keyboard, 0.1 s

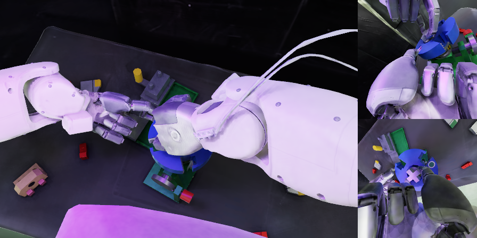R 6 570 218, 4 88 47, 100 -2 -4, 41, tips -47 -68 201, -45 -119 202, -21 -75 99, -2 -79 92, 15 -87 82. L -51 605 261, 95 -1 -30, 1 100 0, 45, tips -50 71 199, -49 127 201, -20 75 102, 0 77 96, 19 83 84. Camera 796, 0 92 40, 100 0 0

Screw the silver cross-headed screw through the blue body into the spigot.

R> x41 L> d2
